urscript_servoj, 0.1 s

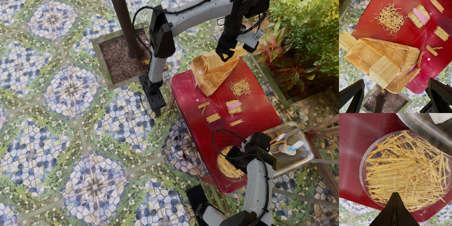R joints 35 92 57 -57 0 8, 212 -162 57, -3 -1 -100, 44 -90 0, 0. L joints -4 101 111 -90 10 45, 340 254 251, 15 -19 -97, -77 -64 1, 88. Camera -49 -45 876, 10 23 -97, 92 -39 0
servoj([0.6065, 1.6081, 1.0026, -0.9923, -0.0065, 0.1470]) # right
rq_move(254) # right
servoj([-0.0777, 1.7659, 1.9410, -1.5738, 0.1805, 0.7802]) # left
rq_move(26) # left

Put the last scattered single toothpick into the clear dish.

servoj([0.5732, 1.6066, 0.9342, -0.9104, -0.0011, 0.2288]) # right
rq_move(255) # right
rq_move(25) # left
